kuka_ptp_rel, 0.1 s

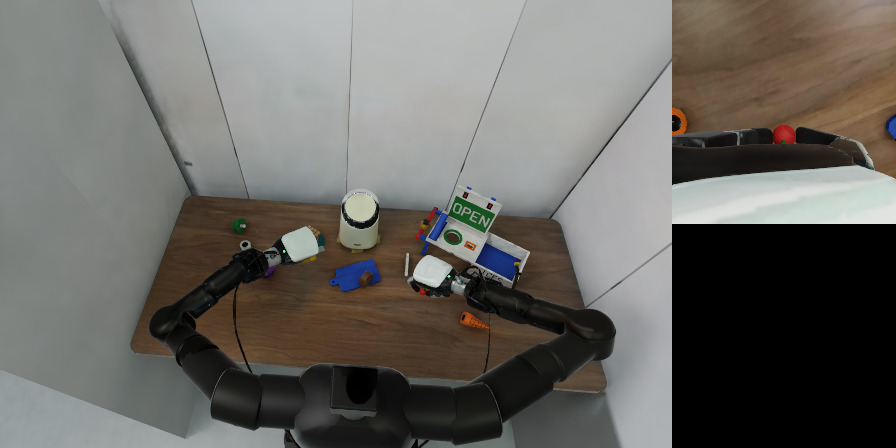R joints -57 -67 86 -19 -29 2 -1, 382 -204 77, -10 2 -100, 40 92 -2, 19, tips -42 135 168, -40 179 163, -32 123 100, -54 126 97, -74 129 93. L joints -39 53 -41 -14 53 -16 -16, 455 149 122, 31 -7 -95, 39 -90 19, 43, tips 12 121 181, 13 186 175, 16 127 110, 35 129 106, 53 131 102. Camera -137 25 1165, 57 4 -82, 6 -100 0

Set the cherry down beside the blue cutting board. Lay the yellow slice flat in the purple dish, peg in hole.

R: PTP_REL {A1 -0.33, A2 1.17, A3 0.00, A4 -0.04, A5 -0.13, A6 0.37, A7 0.32}
R: GRIP(0.0)
L: PTP_REL {A1 -0.86, A2 1.51, A3 -2.63, A4 0.14, A5 0.17, A6 1.50, A7 2.44}
L: GRIP(0.0)
